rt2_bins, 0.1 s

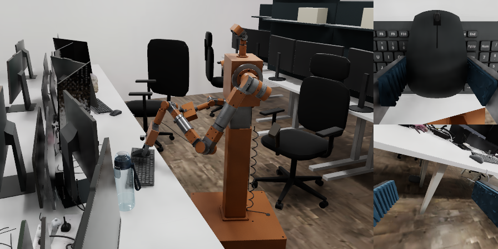R 390 -393 58, 93 0 -36, 13 -94 31, 88. L 567 221 74, 42 3 -91, 4 -100 -1, 60. Base. Camera 411 1973 867, -4 -94 -34, -100 5 0

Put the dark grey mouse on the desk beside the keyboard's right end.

0 128 128 128 128 128 128 0 128 125 127 127 128 130 140 128 128 128
